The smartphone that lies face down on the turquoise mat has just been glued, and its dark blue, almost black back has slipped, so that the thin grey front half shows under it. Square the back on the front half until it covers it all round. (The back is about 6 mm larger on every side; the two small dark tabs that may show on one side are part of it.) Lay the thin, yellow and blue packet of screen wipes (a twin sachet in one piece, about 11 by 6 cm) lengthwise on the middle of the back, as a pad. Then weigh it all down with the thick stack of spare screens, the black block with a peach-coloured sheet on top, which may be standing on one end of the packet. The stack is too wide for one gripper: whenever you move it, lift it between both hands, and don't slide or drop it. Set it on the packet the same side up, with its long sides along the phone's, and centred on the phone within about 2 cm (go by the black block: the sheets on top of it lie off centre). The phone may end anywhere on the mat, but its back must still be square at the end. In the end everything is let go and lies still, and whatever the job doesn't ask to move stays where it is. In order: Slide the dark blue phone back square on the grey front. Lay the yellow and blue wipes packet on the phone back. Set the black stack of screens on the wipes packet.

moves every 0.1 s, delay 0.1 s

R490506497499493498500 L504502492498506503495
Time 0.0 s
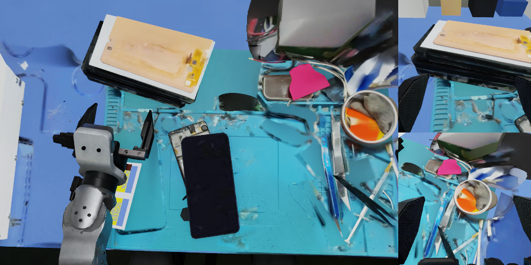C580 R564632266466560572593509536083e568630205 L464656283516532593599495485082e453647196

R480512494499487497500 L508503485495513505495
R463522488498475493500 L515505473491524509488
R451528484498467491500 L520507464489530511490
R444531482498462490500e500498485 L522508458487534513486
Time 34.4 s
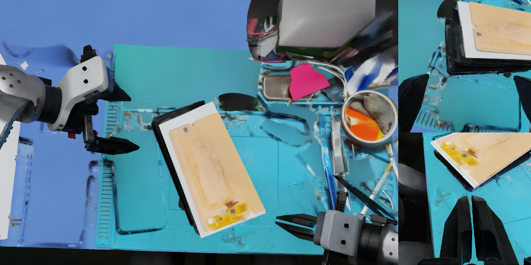C580 R520658240413544521526505596002e569621189 L469650277575566494522466408083e424605238

hold
hold
hold
hold
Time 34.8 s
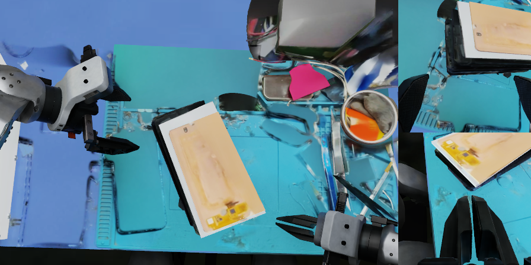C580 R521658240413544521526506596002e569621188 L469650277575566494522466408083e424605238

done
